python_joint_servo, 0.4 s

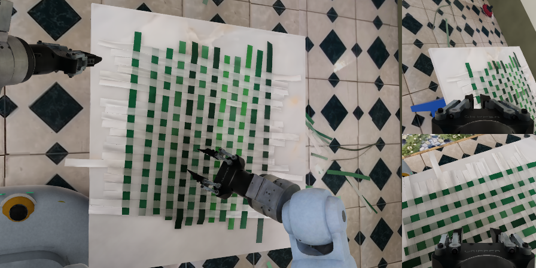R joints -123 35 80 124 9 -22 -62, 258 -363 92, 28 33 -90, 89 -44 12, 48. L joints 20 -65 27 -96 -109 41 -31, 468 -148 96, 20 -76 -62, -37 -65 67, 14. Camera 306 -20 849, 1 -43 -90, -1 -90 43
right.servo_j([-2.150, 0.608, 1.393, 2.163, 0.155, -0.392, -1.074])
right.gripper.move(0.048)
left.servo_j([0.347, -1.131, 0.474, -1.668, -1.902, 0.716, -0.534])
left.gripper.move(0.014)

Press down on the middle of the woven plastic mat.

right.servo_j([-2.152, 0.373, 1.279, 2.151, 0.120, -0.357, -1.101])
right.gripper.move(0.038)
left.servo_j([0.027, -1.394, 0.921, -1.232, -2.297, 0.735, -0.320])
left.gripper.move(0.000)
